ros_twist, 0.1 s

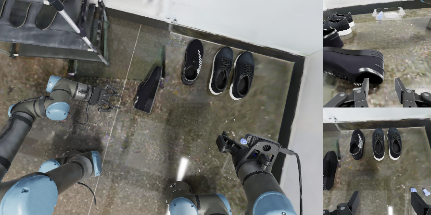R 369 -366 433, 48 0 -88, -2 -100 -2, 87. L 393 127 128, 3 -84 -55, -100 1 -8, 50. Camera 336 -112 1079, 9 3 -100, 27 -96 0

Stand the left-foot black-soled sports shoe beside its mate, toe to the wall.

right_twist: {linear: {x: -0.001, y: -0.007, z: 0.008}, angular: {x: 0.00, y: 0.00, z: 0.00}}
right_gripper: {position: 0.088}
left_twist: {linear: {x: 0.000, y: 0.000, z: 0.000}, angular: {x: 0.00, y: 0.00, z: 0.00}}
left_gripper: {position: 0.050}
